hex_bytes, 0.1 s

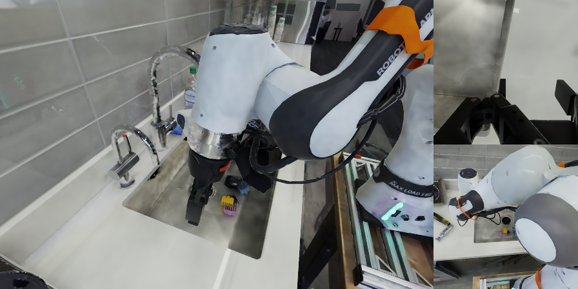R -20 379 274, -15 99 -5, -19 -8 -98, 60. Camera 688, 3 60 80, 100 -5 0

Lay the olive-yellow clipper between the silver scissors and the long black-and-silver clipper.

800800800809802804547
